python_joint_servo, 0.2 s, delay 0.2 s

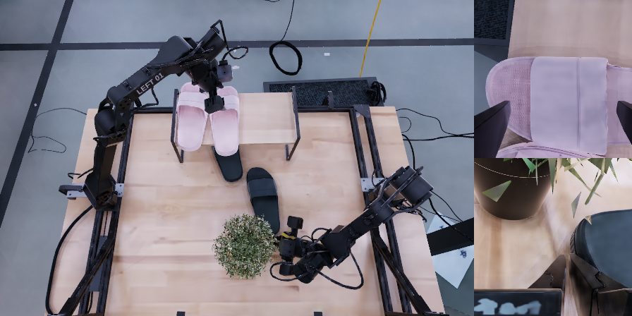R joints 39 111 45 7 44 29, -132 -96 25, 32 73 -61, 94 -19 27, 2. L joints 40 123 130 -77 13 30, 273 61 233, 4 -41 -91, -99 -12 1, 79. Camera -293 3 1050, 40 1 -92, 0 -100 -2
right.servo_j([0.677, 1.930, 0.779, 0.117, 0.777, 0.514])
right.gripper.move(0.002)
left.servo_j([0.697, 2.150, 2.273, -1.340, 0.220, 0.516])
left.gripper.move(0.079)

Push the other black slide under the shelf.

right.servo_j([0.602, 1.917, 0.704, 0.238, 0.734, 0.427])
left.gripper.move(0.080)
